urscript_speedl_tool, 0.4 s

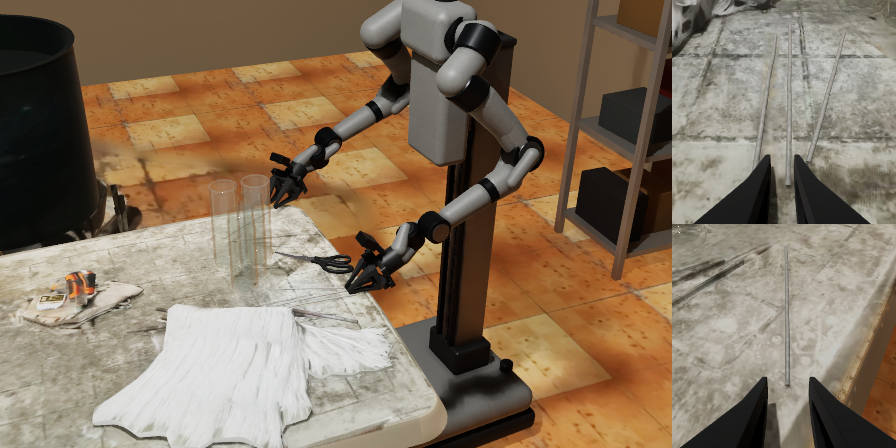R -175 1098 2031, -53 47 -70, -80 0 60, 26. L 35 1108 1633, -82 47 -32, -37 0 93, 15. Base. Camera 1120, 0 50 87, 100 0 0

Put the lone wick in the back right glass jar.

speedl(in_tool([0.000, 0.000, 0.003, -0.01, 0.00, 0.00]), a=5) # right
rq_move(181) # right
speedl(in_tool([-0.001, 0.001, -0.001, 0.00, 0.00, 0.00]), a=5) # left
rq_move(255) # left
set_base([0.000, 0.000, 0.000])
